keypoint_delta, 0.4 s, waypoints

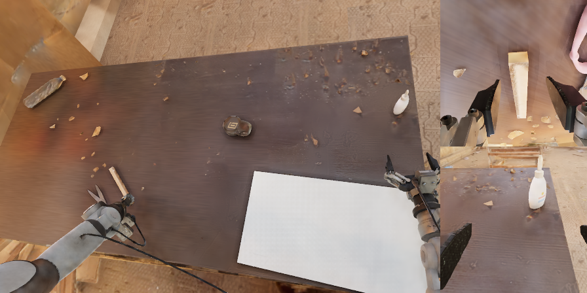R 283 915 338, 2 27 96, 100 2 -3, 100. L -687 985 294, -35 80 49, -81 0 -59, 44. Camera 1018, -27 87 42, 96 29 0

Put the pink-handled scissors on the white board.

L469448475461503461542505525
